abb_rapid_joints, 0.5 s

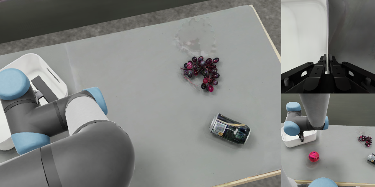R joints -187 -80 131 -147 -88 72, 461 91 62, 11 3 -99, -97 -20 -11, 4. Camera -56 24 1050, 40 -23 -89, -50 -87 0
MoveAbsJ [-186.8,-80.0,130.8,-146.7,-87.7,71.5], vmax, fine, tool0;
g_MoveTo 3.8;

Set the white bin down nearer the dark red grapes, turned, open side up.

MoveAbsJ [-190.5,-88.0,128.6,-136.1,-86.6,58.7], vmax, fine, tool0;
g_MoveTo 0.1;
